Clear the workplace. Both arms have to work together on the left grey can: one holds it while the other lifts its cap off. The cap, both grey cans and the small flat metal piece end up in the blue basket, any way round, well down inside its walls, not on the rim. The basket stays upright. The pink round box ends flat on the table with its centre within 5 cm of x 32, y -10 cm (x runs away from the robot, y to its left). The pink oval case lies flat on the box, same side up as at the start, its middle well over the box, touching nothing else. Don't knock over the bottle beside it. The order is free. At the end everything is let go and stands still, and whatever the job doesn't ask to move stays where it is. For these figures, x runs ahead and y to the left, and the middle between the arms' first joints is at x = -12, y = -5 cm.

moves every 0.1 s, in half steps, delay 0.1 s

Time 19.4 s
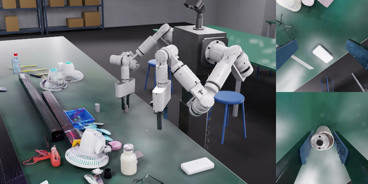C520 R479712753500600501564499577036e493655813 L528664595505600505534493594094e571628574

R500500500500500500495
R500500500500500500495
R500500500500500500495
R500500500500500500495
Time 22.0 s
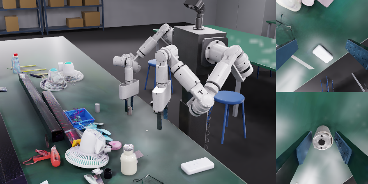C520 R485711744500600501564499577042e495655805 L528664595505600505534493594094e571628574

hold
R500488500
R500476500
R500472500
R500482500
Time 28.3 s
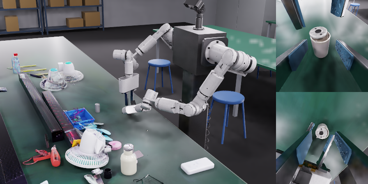C520 R485700745500600501564499577042e491650803 L486712745469544584594500534054e568666641

L499504502
L499504504
L499504504
L499502504
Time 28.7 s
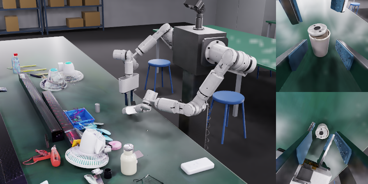C520 R485700745500600501564499577042e491650803 L486714745469545584594500534054e568666642

L499502504
L499502504
L499502504
hold
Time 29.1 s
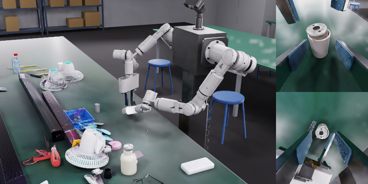C520 R485700745500600501564499577042e491650803 L486714746469545584594500534054e567665642

hold
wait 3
L500500500500500500494
L500502500500500500494
L500500500500500500489
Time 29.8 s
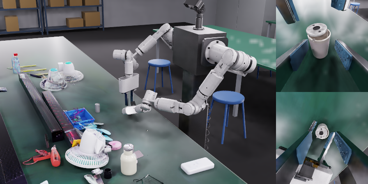C520 R485700745500600501564499577042e491650803 L485714746469545584594500534051e567665643

L500500500500500500489
L500500500500500500489
L500500500500500500489
L500500500500500500489
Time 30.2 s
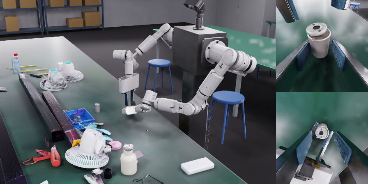C520 R485700745500600501564499577042e491650803 L485714746469545584594500534035e567665643

L500500500500500500489
L500500500500500500489
L500500500500500500494
L502500501500500500494
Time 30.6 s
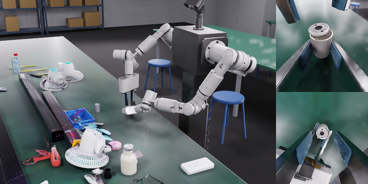C520 R485700745500600501564499577042e491650803 L485714746469545584594500534031e567665643

L500500500500500500494
L500500500500500500504
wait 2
R500502500
R501504498
R501504498
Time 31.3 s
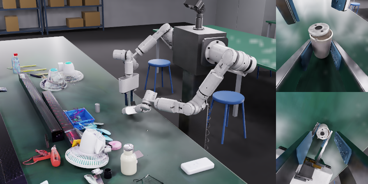C520 R485701745500600501564499577042e491650803 L485714746469545584594500534031e567665643

R501504498
R501506498
R500506500e493494508
R502504501e493492508
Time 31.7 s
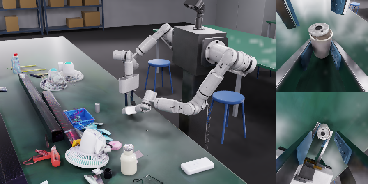C520 R485702744500600501564499577042e491650803 L485714746469545584594500534031e567665643

R500504500
R501504498
R501504498
R501506498
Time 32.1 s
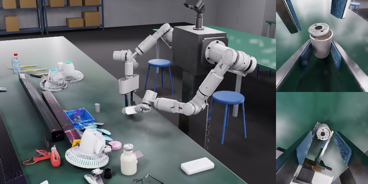C520 R485702744500600501564499577042e491650804 L485714746469545584594500534031e567665643

R501506498
hold
hold
hold
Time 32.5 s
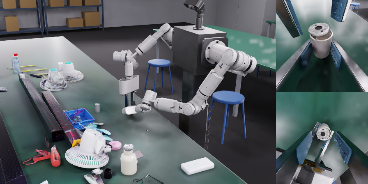C520 R485703744500600501564499577042e491650804 L485714746469545584594500534031e567665643

hold
R500502500
R500504500
R499504502
R499504502
R500506500
R500506500
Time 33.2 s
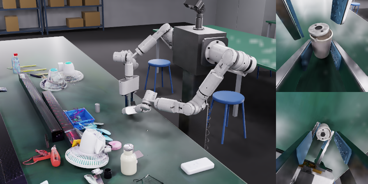C520 R486704744500600501564499577042e491650805 L485714746469545584594500534031e567665643

R500506500
R500504500
R499504502
R499504502
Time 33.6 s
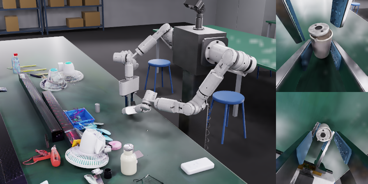C520 R485705744500600501564499577042e491651805 L485714746469545584594500534031e567665643

hold
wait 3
R500500500500500500495
R500500500500500500495
R500500500500500500493
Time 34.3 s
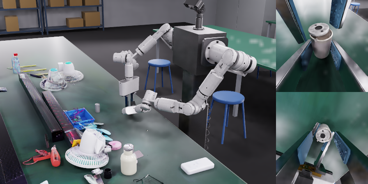C520 R485705744500600501564499577040e491651805 L485714746469545584594500534031e567665643

R500500500500500500493
R500500500500500500493
R500500500500500500493
R500500500500500500493
